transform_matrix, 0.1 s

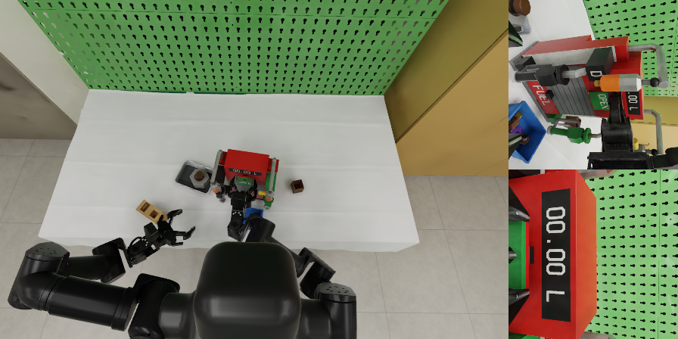R 469 34 281, 98 -10 -17, -10 -99 -1, 64. L 306 248 230, 66 -70 -26, -73 -69 0, 82. Camera 70 -6 1249, 42 0 -91, 5 -100 2
right matrix: 0.168 -0.101 0.981 0.469 -0.026 -0.995 -0.098 0.034 0.985 -0.010 -0.170 0.281; gripper: 0.064
left matrix: 0.178 -0.726 0.664 0.306 -0.194 -0.688 -0.700 0.248 0.965 -0.004 -0.263 0.230; gripper: 0.082

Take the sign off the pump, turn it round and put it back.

right matrix: 0.168 -0.100 0.981 0.469 -0.025 -0.995 -0.097 0.034 0.985 -0.008 -0.170 0.281; gripper: 0.029
left gripper: 0.083
